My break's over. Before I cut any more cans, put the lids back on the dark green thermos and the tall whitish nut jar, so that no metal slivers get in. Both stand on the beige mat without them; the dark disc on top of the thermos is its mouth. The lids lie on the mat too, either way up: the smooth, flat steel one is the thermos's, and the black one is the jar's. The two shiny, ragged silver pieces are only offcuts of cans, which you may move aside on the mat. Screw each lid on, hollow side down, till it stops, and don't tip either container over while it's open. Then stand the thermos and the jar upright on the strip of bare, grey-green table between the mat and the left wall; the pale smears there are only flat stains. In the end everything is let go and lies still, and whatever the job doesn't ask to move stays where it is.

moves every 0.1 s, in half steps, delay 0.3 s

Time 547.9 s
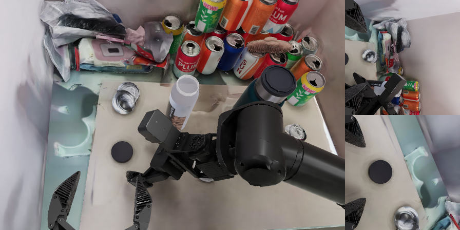C563 R496665303446580525543501590093e607596263 L487615282507527596600502492093e487562141

R491502503501498498500
R490500500
R491500503500496500500
R491502503
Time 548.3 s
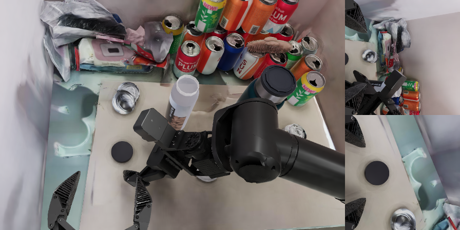C563 R494665304445580525542500591093e605595265 L487615282507527596600502492093e487562141

R491502503
R490500500502498501500e495488514
R489500502e498486518
R498502506501498498500
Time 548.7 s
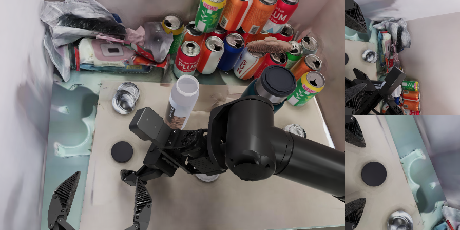C563 R493665304445580524540500592093e604594266 L487615282507527596600502492093e487562141

R499502504
hold
hold
hold
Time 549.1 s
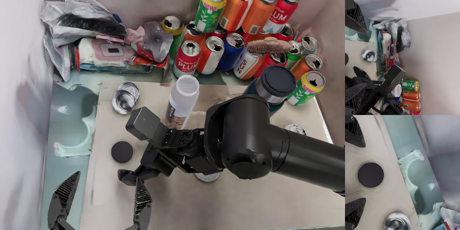C563 R491665304444580523539500592093e603592268 L487615282507527596600502492093e487562141

hold
R494508505500498500481
R490516510500498500481
R491520513501500498484
R492518512501502498493
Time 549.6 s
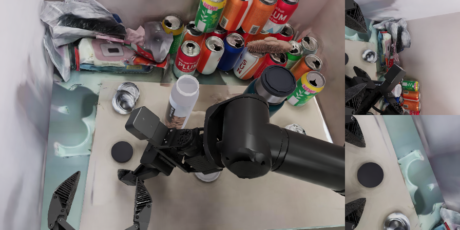C563 R491666304444580523538500592091e602592268 L487615282507527596600502492093e487562141

R493512507
R498506503
hold
R502500501500500500460
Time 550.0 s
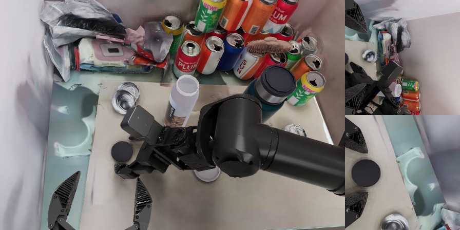C563 R489669307445580523539500592074e600591269 L487615282507527596600502492093e487562141

R502500501500500500460
R502500501500500500460
R500502500500500500460
R502502501500500500460
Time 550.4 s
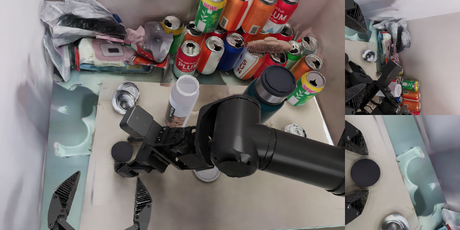C563 R488669307445580523539500592061e599591268 L487615282507527596600502492093e487562141

R502502501500500500460
R502488501
R502476501
R501468503
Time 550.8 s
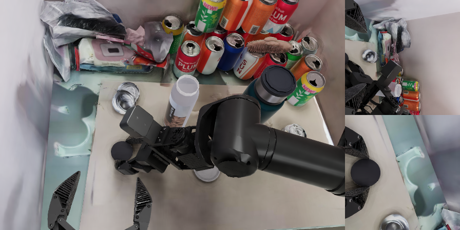C563 R488669307445580523538500592054e599591269 L487615282507527596600502492093e487562141

R499468504e507486517
R501468503e509484518
R501470506
R502484501
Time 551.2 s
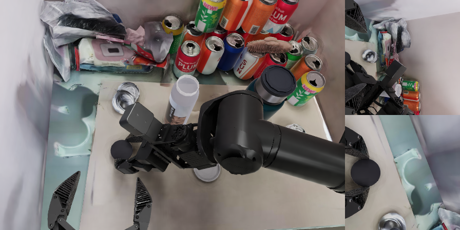C563 R488665306445580523538501592054e600590269 L487615282507527596600502492093e487562141

R502494504
R503500502
hold
hold
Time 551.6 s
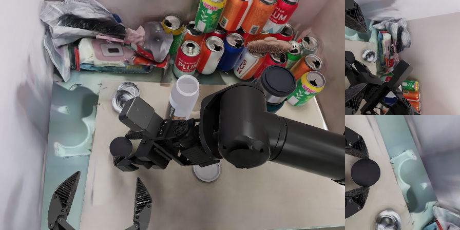C563 R488661307444580523538500592054e601588272 L487615282507527596600502492093e487562141

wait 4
R496496499501498503490e502496504
R481486496501490506490e500484514
R465472491500480510490e497468529
R456460487501474513490e495450543
R459456486502468511490e496434551
R471456490503462509490e497418557
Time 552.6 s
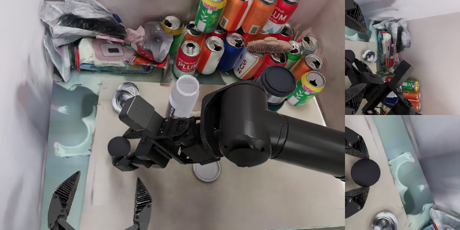C563 R486658306441578520534502594054e601586274 L487615282507527596600502492093e487562141

R487452498503458509490e499404558
R512450511505458506490e504390554
R538450529506460502490e506382548
R558446547508462498490e507376539
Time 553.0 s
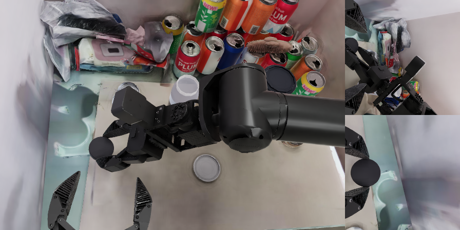C563 R477648301430571503510505599054e600572283 L487615282507527596600502492093e487562141

R577438565509466497490e508372527
R590428577511468495490e512374518
R599420585515472493490e513380506
R597412584515478493490e514388497
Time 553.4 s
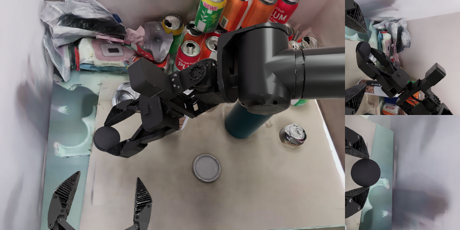C563 R483636305429568483480504598054e601550292 L487615282507527596600502492093e487562141

R594412575513482495490e513402492
R582422564512484494490e511420488
R565440550510488492490e508442488
R537462531508494496490e503464492
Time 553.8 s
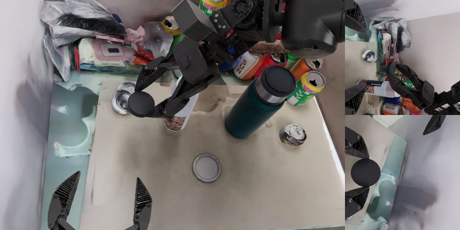C563 R501619318434571474461498592054e604527293 L487615282507527596600502492093e487562141

R516486511e502484497
R507500500
R502502497
hold
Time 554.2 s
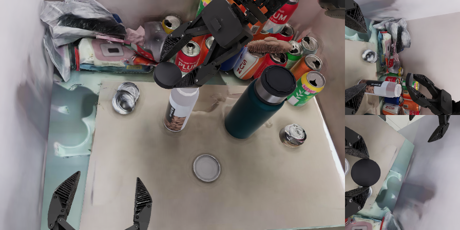C563 R511608326438574474455494589054e605516292 L487615282507527596600502492093e487562141

hold
R510508500497500501490e502500501
R532520500493504500490e503498499
R559534509491510499490e503494499
R581538520491514499490e502490497
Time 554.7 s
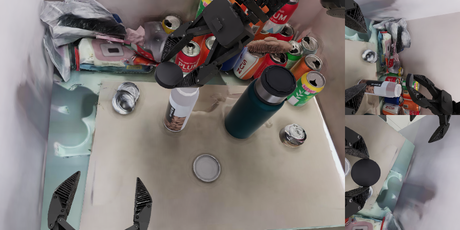C563 R512608326438574474455494589054e605516292 L487615282507527596600502492093e487562141

R592532532494518498490e502488497
R588524539497516498490e502488497
R562512530499512497490e501492498
R530508513e501496498
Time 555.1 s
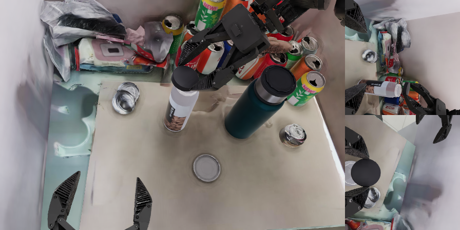C563 R522612329435571474462499592054e606515291 L487615282507527596600502492093e487562141

R505502503
R498500499
hold
hold
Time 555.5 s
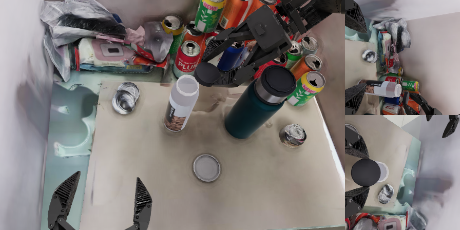C563 R533615333434572478469500595054e606513291 L487615282507527596600502492093e487562141

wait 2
L502504504e501508503
L510518514504506498500e502530511
L522538528508512496500e505560525
L529554542511516495500e506584541
L540560559513520492500e506600558
L549560573516524491500e508610576
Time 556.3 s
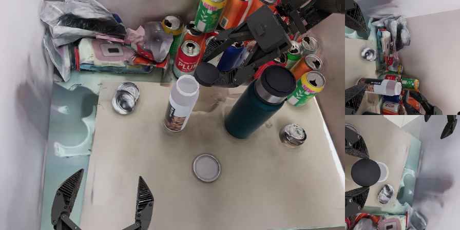C563 R533615333434572478469500595054e606513291 L489617284510525596599502489093e487566143

L559556584516528491500e508610591
L562550589516528494500e507602602
L564536590516528494500e507590607
L564526583513528495500e505574605
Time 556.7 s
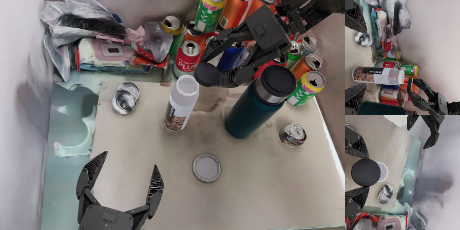C563 R533615333434572478469500595054e606513291 L498629295527515595596498473093e489585155

L554514574512524496500e505556595
L542508558511518498500e504540576
L527504535507510497500e503522548
L511502515e501510520
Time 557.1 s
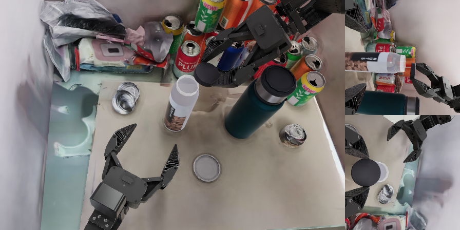C563 R533615333434572478469500595054e606513291 L511636311546504589589499454093e490601174

L504500505
L502500501
hold
hold
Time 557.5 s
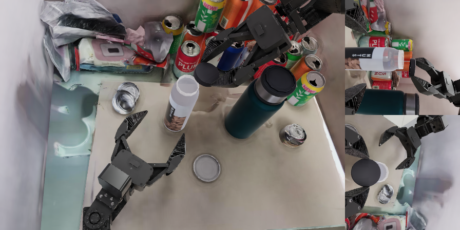C563 R533615333434572478469500595054e606513291 L516636317552500586586500448093e490606183

L517498524501502498500e488508521
L549496573501504498500e466520567
L573496606500508500500e451526602
L565496589501508503500e458518593
L535500541501506503500e479506548
L512504508
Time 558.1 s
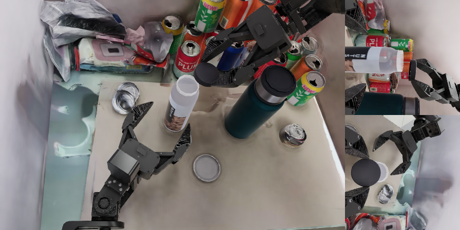C563 R533615333434572478469500595054e606513291 L521636326552500585585498448093e487608189

L501504498
hold
hold
L500500500500500500494
